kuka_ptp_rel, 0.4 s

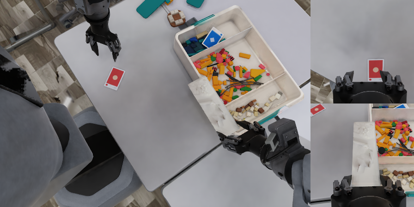R joints -13 29 -43 90 21 -18 -58, 427 -215 105, 5 48 -88, 100 -10 0, 68. L joints 31 -27 34 -117 -155 4 -77, 237 206 82, -17 -12 -98, 58 -81 0, 65. Camera 200 -158 722, 13 20 -97, 84 -55 0

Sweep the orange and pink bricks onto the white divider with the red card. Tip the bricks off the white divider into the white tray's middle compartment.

R: PTP_REL {A1 -8.13, A2 -3.48, A3 2.46, A4 7.20, A5 0.14, A6 -1.08, A7 6.45}
R: GRIP(58.2)
L: PTP_REL {A1 -1.01, A2 -0.06, A3 1.17, A4 0.36, A5 -0.36, A6 -0.04, A7 0.43}
L: GRIP(65.7)
